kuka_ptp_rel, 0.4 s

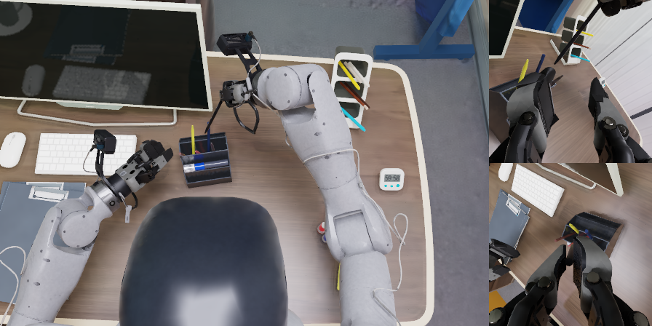R joints -21 -83 59 -75 -33 17 85, 566 16 360, 33 62 -72, 45 -77 -45, 6. L joints 91 -57 -86 -117 15 -13 -27, 447 149 304, 72 -69 -8, -52 -61 60, 31. Camera 52 -50 1263, 36 1 -93, 3 -100 0

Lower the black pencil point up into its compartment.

R: PTP_REL {A1 -23.51, A2 5.80, A3 12.91, A4 -17.40, A5 18.41, A6 -1.23, A7 -20.04}
R: GRIP(0.0)
L: PTP_REL {A1 -3.77, A2 -8.81, A3 0.86, A4 6.06, A5 -13.14, A6 -1.11, A7 -1.27}
L: GRIP(31.5)
